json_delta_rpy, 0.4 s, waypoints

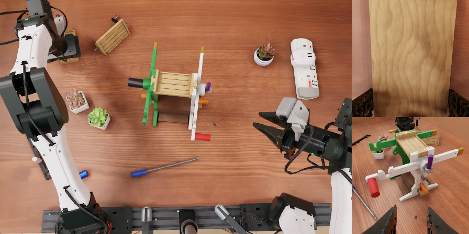R 212 -172 237, 50 76 -41, 84 -54 1, 26. L 525 373 14, 25 3 -97, 17 -99 1, 62. Camera 27 19 880, 30 0 -95, -3 -100 -1

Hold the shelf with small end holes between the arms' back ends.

{"right": {"rotation": {"roll": 0.0, "pitch": -0.1, "yaw": 0.0}}, "left": {"position": {"x": 1.6, "y": 0.0, "z": 2.1}, "rotation": {"roll": 0.5, "pitch": -0.1, "yaw": 0.1}, "grip": 0.23}}
